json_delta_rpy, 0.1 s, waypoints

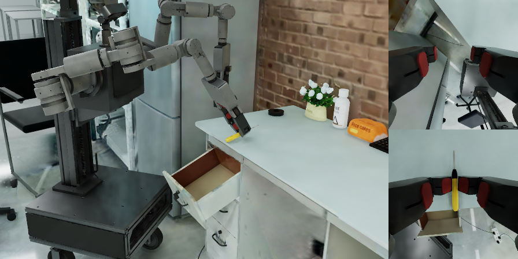R 583 103 32, 38 34 -86, 67 -74 0, 3. L 388 425 66, 1 -3 -100, 1 -100 3, 106. Camera 989 -1615 687, -32 88 -34, 94 34 0

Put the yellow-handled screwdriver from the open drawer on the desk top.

{"right": {"position": {"x": 0.3, "y": -0.3, "z": -5.4}, "rotation": {"roll": -0.2, "pitch": 0.7, "yaw": -0.2}, "grip": 0.00}, "left": {"position": {"x": 0.5, "y": 0.1, "z": 0.3}}}
